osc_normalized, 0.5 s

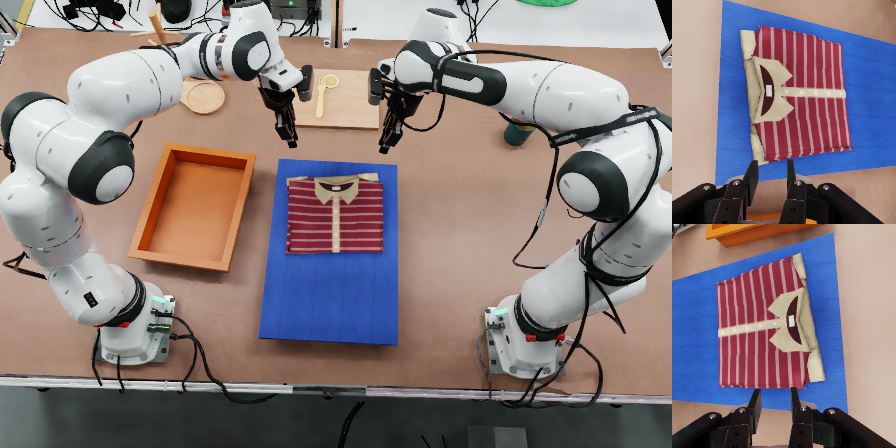R 395 -127 256, -36 26 -90, 93 -2 -37, 32. L 403 112 253, -37 -25 -90, -93 2 37, 31. Camera -276 0 1282, 40 -1 -92, 3 -100 2

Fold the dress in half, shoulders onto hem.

done
